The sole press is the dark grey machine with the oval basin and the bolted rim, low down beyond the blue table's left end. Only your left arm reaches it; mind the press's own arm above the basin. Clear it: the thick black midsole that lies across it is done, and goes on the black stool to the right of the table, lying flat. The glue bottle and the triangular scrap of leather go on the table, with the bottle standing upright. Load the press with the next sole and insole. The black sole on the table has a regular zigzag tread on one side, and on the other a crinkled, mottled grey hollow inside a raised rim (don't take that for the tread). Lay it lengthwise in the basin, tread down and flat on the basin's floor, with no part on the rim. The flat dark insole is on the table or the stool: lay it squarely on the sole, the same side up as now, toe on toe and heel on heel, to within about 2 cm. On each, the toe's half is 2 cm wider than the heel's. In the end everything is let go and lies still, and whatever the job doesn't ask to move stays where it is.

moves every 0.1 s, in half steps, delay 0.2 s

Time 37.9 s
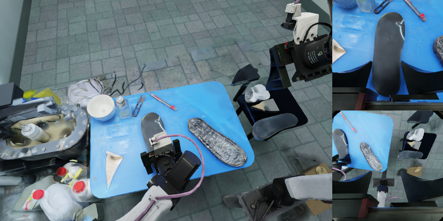C562 R582602325482589542594503535087 L495672295467551580593501537086

L492500497
L492500497
L492500497
L494498497
L494498497
L494498497
L494500497
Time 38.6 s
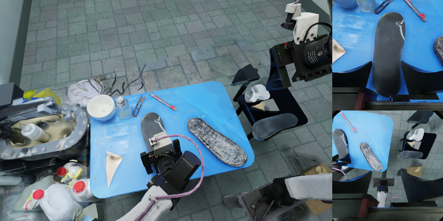C562 R582602325482589542594503535087 L495672295467550580593501537086

L494498497
L494498497
L494498497
L494498497
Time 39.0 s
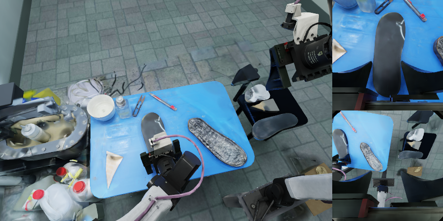C562 R582602325482589542594503535087 L495672295467550580593501538087

L494498497
L494498497
L496498499
hold
hold
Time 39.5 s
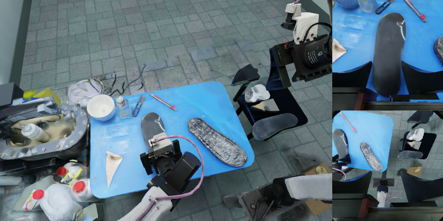C562 R582602325482589542594503535087 L494672294466549580592501538087

hold
R480522498496494497500 L498486500
R460544495493490495500 L498472500
R449562491489488492500 L498460500
R447564488487488492500 L503440507
R447562488490490490500 L510422512507500493500
